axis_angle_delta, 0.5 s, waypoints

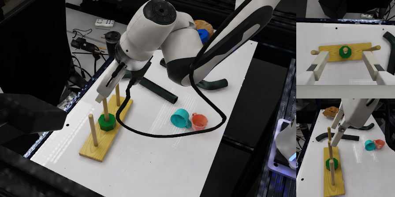R 599 205 223, 45 1 -89, 3 -100 0, 78. Camera 229 709 870, 28 -60 -75, -90 -43 0

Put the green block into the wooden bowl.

position: 0.7 0.0 -15.6; rotation: -0.30 0.44 0.85 0.2; gripper: 8.0
